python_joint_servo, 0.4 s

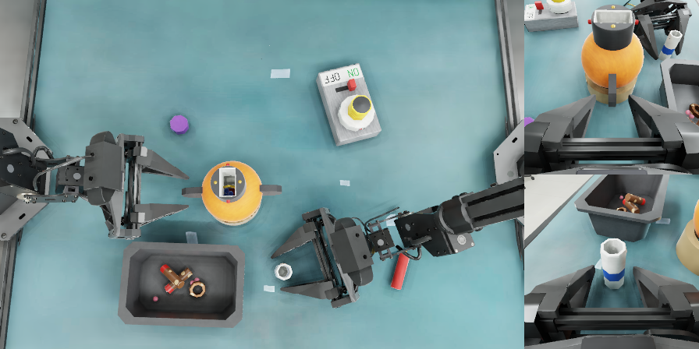R joints 20 32 44 1 -61 2, -153 -16 22, -29 89 -34, 95 30 -3, 48. L joints -13 -4 75 -19 -45 6, -32 152 79, 1 -89 -46, -100 -3 4, 41. Camera -151 35 781, 20 -2 -98, 0 -100 2
right.servo_j([0.346, 0.554, 0.761, 0.010, -1.068, 0.034])
right.gripper.move(0.048)
left.servo_j([-0.219, -0.068, 1.304, -0.326, -0.789, 0.098])
left.gripper.move(0.041)

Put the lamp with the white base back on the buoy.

right.servo_j([0.345, 0.554, 0.761, 0.010, -1.068, 0.034])
left.servo_j([-0.202, -0.002, 1.267, -0.292, -0.815, 0.078])
left.gripper.move(0.040)
